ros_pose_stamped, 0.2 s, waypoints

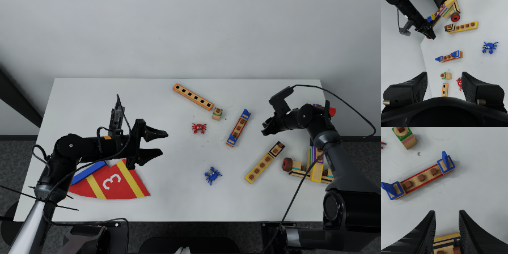R 367 -271 133, 37 20 -91, 55 -83 4, 28. L 230 92 282, 29 -81 -52, -58 28 -77, 53. Camera -4 14 884, 42 -1 -91, 1 -100 1
right_pose: {position: {x: 0.3673, y: -0.2707, z: 0.1329}, orientation: {x: -0.934, y: -0.288, z: -0.209, w: 0.040}}
right_gripper: {position: 0.0277}
left_pose: {position: {x: 0.2297, y: 0.0916, z: 0.2821}, orientation: {x: 0.343, y: -0.800, z: 0.491, w: 0.029}}
left_gripper: {position: 0.0526}

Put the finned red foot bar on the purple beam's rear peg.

right_pose: {position: {x: 0.3591, y: -0.2373, z: 0.1219}, orientation: {x: -0.917, y: -0.353, z: -0.176, w: 0.052}}
right_gripper: {position: 0.0268}
left_pose: {position: {x: 0.2297, y: 0.0916, z: 0.2819}, orientation: {x: 0.343, y: -0.801, z: 0.490, w: 0.029}}
left_gripper: {position: 0.0520}
